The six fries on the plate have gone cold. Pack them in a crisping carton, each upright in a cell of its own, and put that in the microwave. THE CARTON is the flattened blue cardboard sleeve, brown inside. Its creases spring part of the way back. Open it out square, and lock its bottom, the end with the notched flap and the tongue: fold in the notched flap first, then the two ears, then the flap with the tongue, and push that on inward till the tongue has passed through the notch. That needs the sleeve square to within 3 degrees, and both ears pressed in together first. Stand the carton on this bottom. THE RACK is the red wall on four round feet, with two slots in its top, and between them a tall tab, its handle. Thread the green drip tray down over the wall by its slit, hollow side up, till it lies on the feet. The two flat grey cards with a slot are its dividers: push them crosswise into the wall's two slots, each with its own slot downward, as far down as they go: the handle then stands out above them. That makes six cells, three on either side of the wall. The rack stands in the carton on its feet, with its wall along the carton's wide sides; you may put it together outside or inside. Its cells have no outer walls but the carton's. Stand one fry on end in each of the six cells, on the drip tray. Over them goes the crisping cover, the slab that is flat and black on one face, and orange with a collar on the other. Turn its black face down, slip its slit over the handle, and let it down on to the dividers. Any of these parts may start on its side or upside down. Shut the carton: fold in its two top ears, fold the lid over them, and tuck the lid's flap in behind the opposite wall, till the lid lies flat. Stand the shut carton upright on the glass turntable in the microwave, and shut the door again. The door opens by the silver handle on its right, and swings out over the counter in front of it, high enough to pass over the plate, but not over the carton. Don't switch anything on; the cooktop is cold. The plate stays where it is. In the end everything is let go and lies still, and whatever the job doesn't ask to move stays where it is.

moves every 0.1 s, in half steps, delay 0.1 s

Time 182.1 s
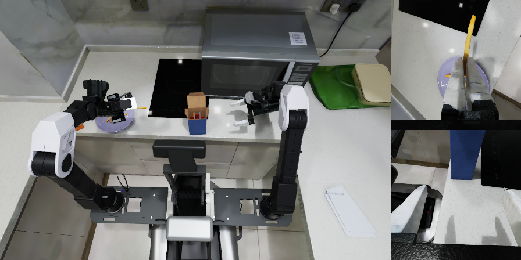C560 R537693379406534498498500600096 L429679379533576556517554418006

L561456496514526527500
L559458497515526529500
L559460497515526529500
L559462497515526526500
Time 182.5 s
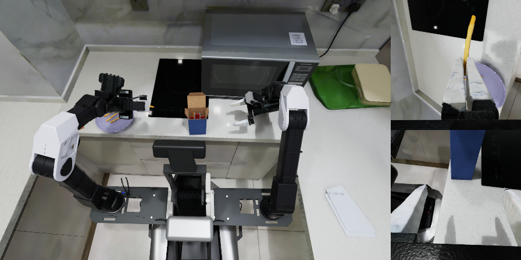C560 R537693379406534498498500600096 L439672379526577558491561422006

L559466497514526527500
L558470496514526527500
L561472496514526527500
L559476497512526528500
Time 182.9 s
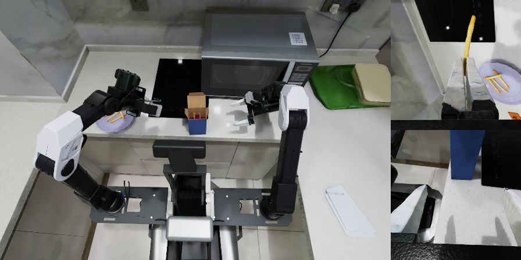C560 R537693379406534498498500600096 L450665378521576561465565432006

L559478497512526528500
L559480497512524528500
L559482497512526528500
L561482496512526528500
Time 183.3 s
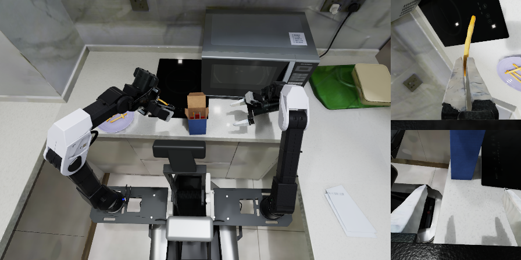C560 R537693379406534498498500600096 L460662377516575564441560445006

L558486496512524528500
L561488496511524526500
L559490497511524526500
L559490497514526527500
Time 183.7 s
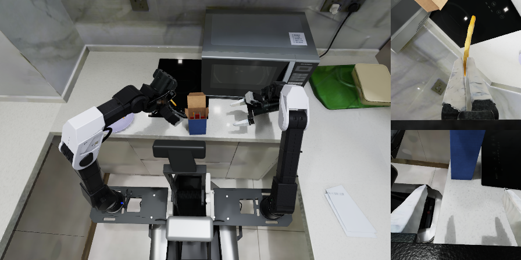C560 R537693379406534498498500600096 L471659377513572568422550461006

L558494496512526528500
L558496496512524528500
L559500497512524528500
L558502496512524528500
